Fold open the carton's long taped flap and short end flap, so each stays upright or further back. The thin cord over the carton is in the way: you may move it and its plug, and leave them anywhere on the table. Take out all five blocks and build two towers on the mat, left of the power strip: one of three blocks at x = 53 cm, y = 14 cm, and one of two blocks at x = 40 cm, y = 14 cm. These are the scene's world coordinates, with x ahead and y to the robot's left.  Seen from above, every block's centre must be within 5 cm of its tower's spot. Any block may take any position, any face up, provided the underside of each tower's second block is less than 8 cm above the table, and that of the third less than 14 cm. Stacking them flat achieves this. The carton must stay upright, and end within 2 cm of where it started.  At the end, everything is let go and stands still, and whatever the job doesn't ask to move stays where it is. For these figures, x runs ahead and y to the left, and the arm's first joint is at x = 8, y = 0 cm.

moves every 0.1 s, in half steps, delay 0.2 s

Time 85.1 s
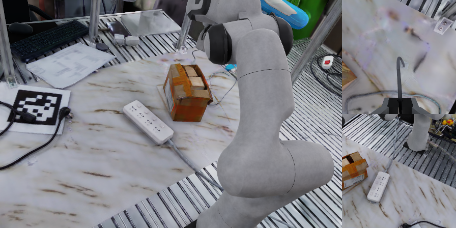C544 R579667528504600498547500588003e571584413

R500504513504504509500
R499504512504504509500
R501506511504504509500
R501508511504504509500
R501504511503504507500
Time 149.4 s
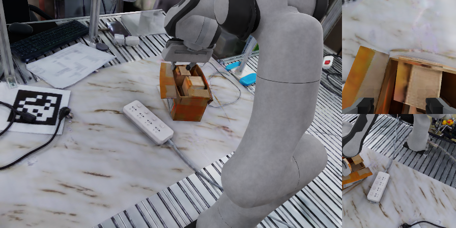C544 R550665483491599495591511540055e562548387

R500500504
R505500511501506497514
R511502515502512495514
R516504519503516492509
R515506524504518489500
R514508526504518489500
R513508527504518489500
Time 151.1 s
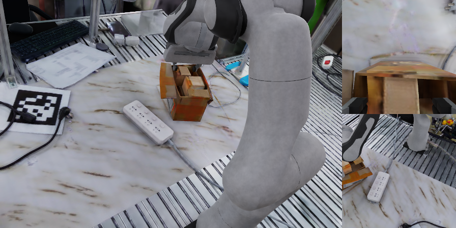C544 R556669487501600500597499522070e558552390

R496512506
R496514506
R498518505
R497520503
R497520503
R497520503
R497520503
R497520503
R500520504
R502518504
R502518504
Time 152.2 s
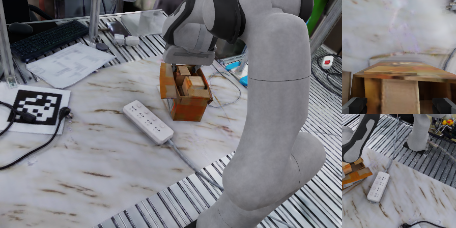C544 R555670488501600500597499523070e558552390

R502518504
R502518504
R502518504
R502518504
R502518504
R502518504
R502518504
R502508504
R502500504
R502492504
R502482504
R502474504
R502466504
R501466502
R500468500
R498472496
R497474495
R497474495
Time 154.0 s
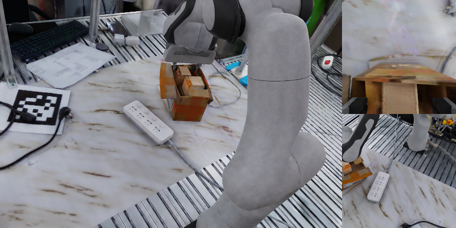C544 R556669489501600501597499522070e558552390

R497474495
R498474492
R498478492
R498484492
R499492494
R501500493
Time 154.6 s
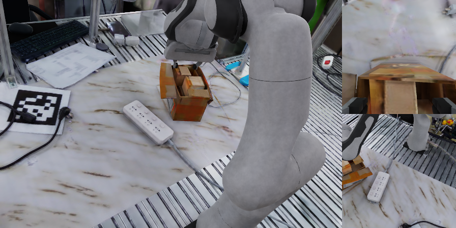C544 R555667489500600501598500522070e558551389

R502506495
R502508495
R502506495
R501504497
hold
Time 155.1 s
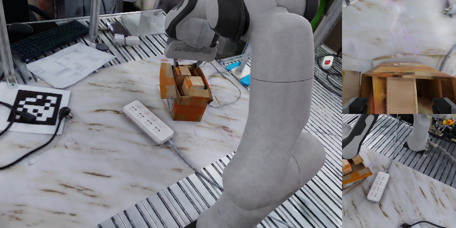C544 R555666488499600500598501522070e559551389

hold
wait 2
R509502511504492489480
R517502518507484477480
R513504518506486480493
R507512515505490487510
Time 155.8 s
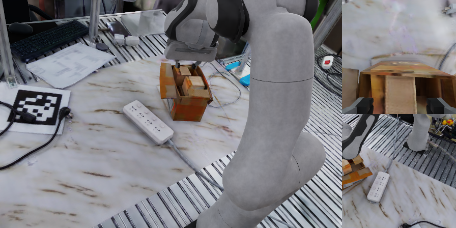C544 R557665488504600501597496525039e558551388

R501524511503494492500
R504530509
R507534510
R507536510
R504534509
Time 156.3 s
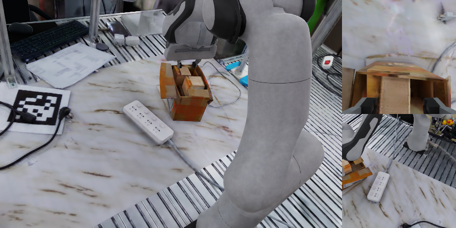C544 R557666489509600503595491529050e557551388

R502534510
R502534508
R500528509
R500524509
R498520510
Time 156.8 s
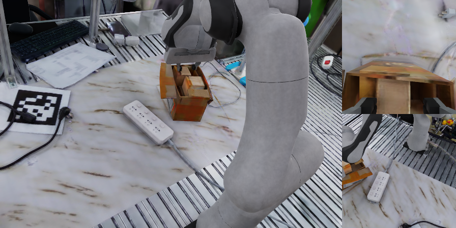C544 R558669489510599503595489529050e556552389

R498520510
R498520510
R498520510
R500520509
R500520509
R500520509
R500520509
R500520509
R500520509
R500520509
R500520509500500500463
R500520509500500500463
R502518508500500500478
R505516506
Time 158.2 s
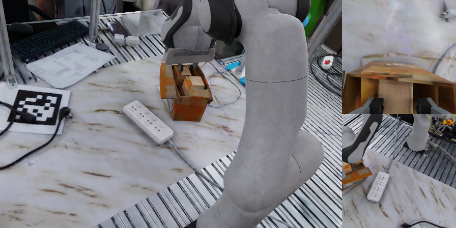C544 R557669489510599504595489530013e556553389

R503510503498502501510e498512510
R499512503
R496512502
R496510502
R496510502
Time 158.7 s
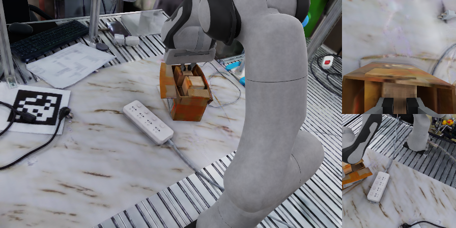C544 R558669490511599504595489529013e556553390

R496510502
R496510502
R496510502
R496510502
R496510502
R496510502
R496510502
R496510502
R496510502
R496510502
R496510502
R496510502
R496510502498500501487
R496510502498500501487
R496510502
R496508502
R496508502
R496508502
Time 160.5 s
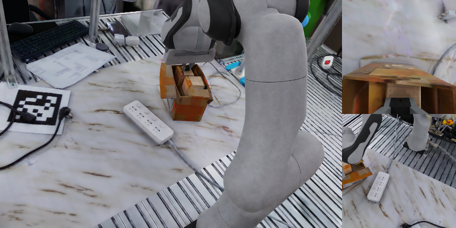C544 R558669490511599504595489529000e556553390

R496508502
R496508502
R496508502
R496508502
R496508502
R496508502
R496508502
R496508502
R496508502
R496508502
R496508502
R496508502
R496500502
R496492502
R496484502
R496476500
R496470500
R496462500
R496462500
R497462499
R497464497
R498466496
R497468495
R497474493
R498480490
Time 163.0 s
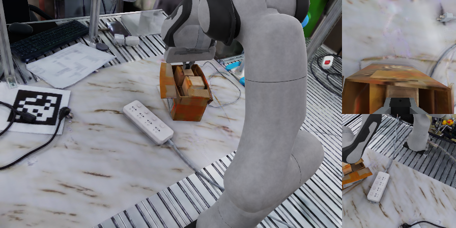C544 R557667491511599504595489529000e556553389

R500490491
R503498492
R505504491
R505506491
R504506494
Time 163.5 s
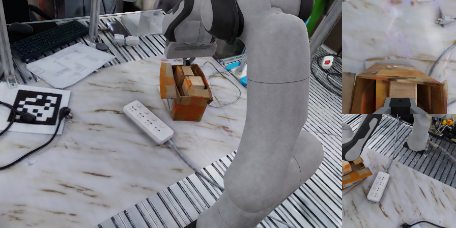C544 R557664491510599503595490529000e556551388

hold
hold
R499498503
R497498503
hold
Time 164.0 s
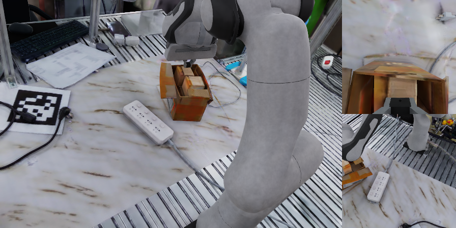C544 R557665489510599502595489529000e556551388

hold
hold
hold
hold
hold
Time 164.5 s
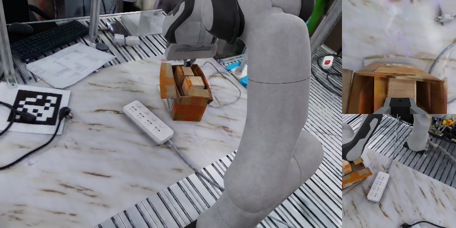C544 R557665490510599503595489529000e556551388

R500504500497500503540
R499506498496500506540
R498508496496500511540
R498510496495500513538
R498510496494500516521
R498508496495500518510
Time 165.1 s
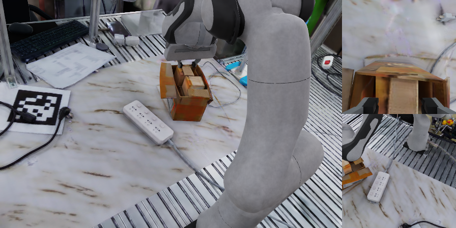C544 R557666489510600503595490529057e557551388

R498510496495498518500
R498510496495498518500
R498512496496496515500
R497514499497496512500
R498516501496498511500
